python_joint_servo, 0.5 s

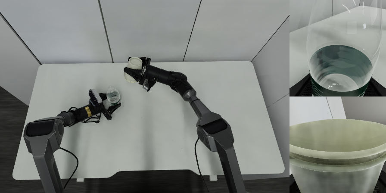R joints 21 152 -128 -65 -60 -103, 535 90 237, 27 95 18, -94 21 27, 59. L joints 7 137 -65 72 -66 -23, 461 170 43, 51 -81 -28, -84 -54 2, 61. Camera 73 31 918, 42 -1 -91, 0 -100 1
right.servo_j([0.370, 2.660, -2.234, -1.141, -1.052, -1.806])
right.gripper.move(0.059)
left.servo_j([0.116, 2.385, -1.135, 1.263, -1.144, -0.406])
left.gripper.move(0.061)

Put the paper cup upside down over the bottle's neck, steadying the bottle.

right.servo_j([0.403, 2.702, -2.308, -1.124, -1.045, -2.018])
left.gripper.move(0.058)
